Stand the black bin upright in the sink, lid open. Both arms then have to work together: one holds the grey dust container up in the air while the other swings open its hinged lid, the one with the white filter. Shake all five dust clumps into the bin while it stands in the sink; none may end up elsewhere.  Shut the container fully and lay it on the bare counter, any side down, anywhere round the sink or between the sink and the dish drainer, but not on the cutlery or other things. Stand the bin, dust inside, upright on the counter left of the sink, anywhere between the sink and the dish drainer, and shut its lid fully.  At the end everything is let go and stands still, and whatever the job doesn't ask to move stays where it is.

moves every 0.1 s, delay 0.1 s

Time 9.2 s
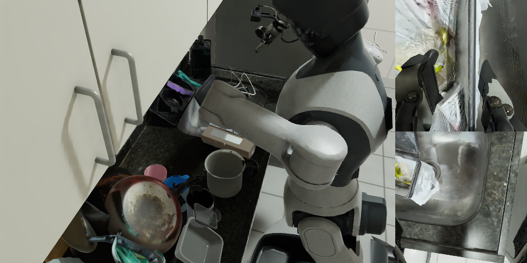C543 R557702595434574511517500599121e658696559 L541760546520577560589511456039e515661448

hold
hold
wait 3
R500500500500500500478 L499495497
R500500500500500500478 L498490494
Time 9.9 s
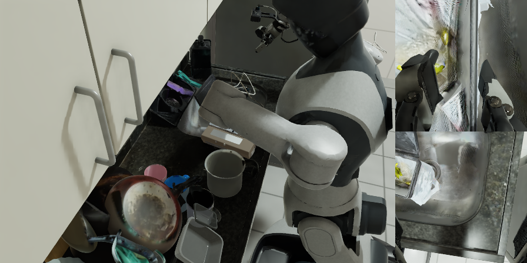C543 R557702595434574511517500599118e658696559 L541759546520577561589512456039e515660447

R499500500500500500485 L495480487
R499501499 L493472482
R495505489499500497500 L487463474500497497500
R491508479499500493500 L483459468501495494500
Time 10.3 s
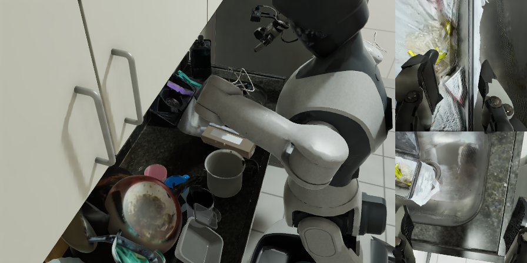C543 R557702595434574511517500599100e658695560 L539750540520577561589511456039e511652441

R483514462499499488500e492477519 L476458460502493490540
R477519449498499485500 L473459456503491486540
R473523439498497482500 L468459453504489484540
R472524435499497480500 L467460452504488483522
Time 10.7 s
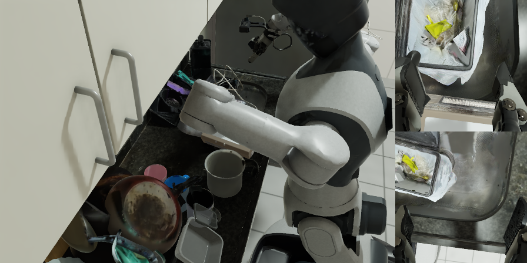C543 R549708579447585509519502598100e652686568 L530733525526571566594497466076e503642420

R470524433499496480500 L466462451503488483510
R470524434499496480500 L466462451504488483500
R470524436499497481500 L465461450504487483500e507501426
R469524438499497482500 L466462450503487483500e513505429
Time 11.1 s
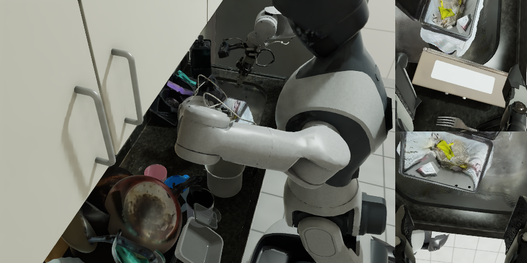C543 R536718549474597503519502598100e621662581 L515715502531558575594472482091e503639388

R468526440499500484500 L466460451504488482500
R467526442499504486500e406474477 L466460452505488483500
R469528445498510490500e417462461 L468466457504488485500
R468529451500514493500 L472470462503490487500
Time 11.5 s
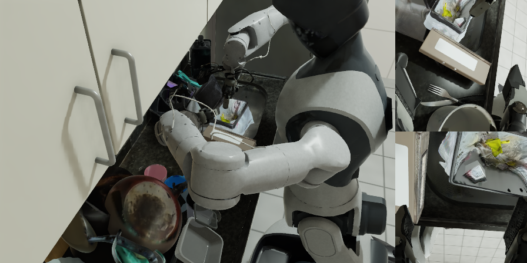C543 R525727528492600499525503597100e590648577 L504701486532547582588452493091e509640367

R469527461502517495500e437460443 L481479473502493491500
R469525465503517496500e444474444 L486487482501495494500
R476519475503513497500e460488458 L495495491500498497500
R485512486502506499500 L497499497
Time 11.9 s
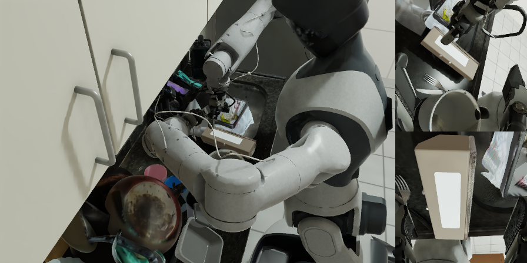C543 R515736512499600499545501589100e568637561 L497693476530542586582443500091e514641357

R494506495
R499502498e497498494
Re499496495
R498499502
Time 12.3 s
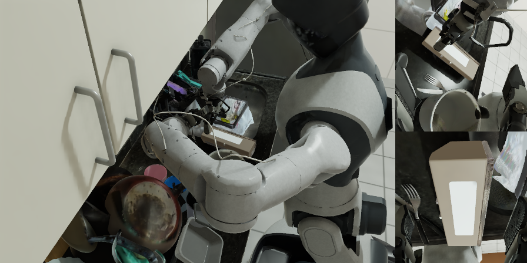C543 R513739509500600500548500588100e563637556 L496693476529542586582443500091e515641357

hold
hold
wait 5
R500503500500500500494
R500506500500500500494
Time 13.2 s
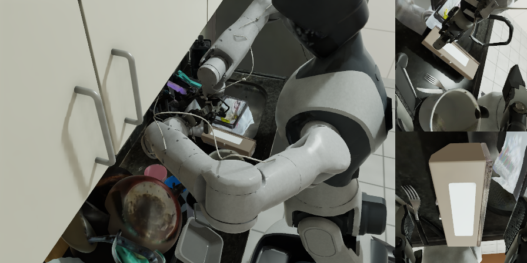C543 R512738510499600500548500588099e563636555 L496693476529542586582442500091e515641356

R500513500e494494488
R501518499e491493484
R500521503
R500524501
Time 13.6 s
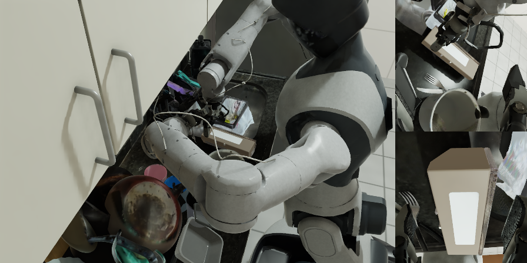C543 R512744509499600500548501588095e561635551 L496693476529542586582442500091e515641356

R501525500500499499500e488504486
R502523499e488500482
R501514502
R500508501
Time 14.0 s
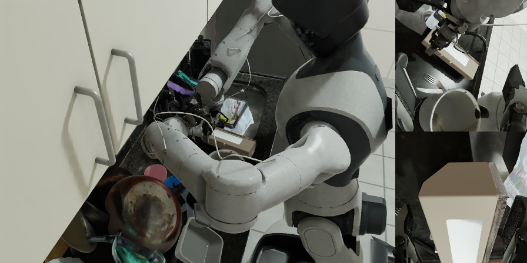C543 R511752510499600500547501588095e557636547 L496693476529542586582442500091e515641356

R501505499500500499460
R501504499500500499460e496492487
R501502499500500500460e497492487
R502502501501500500460
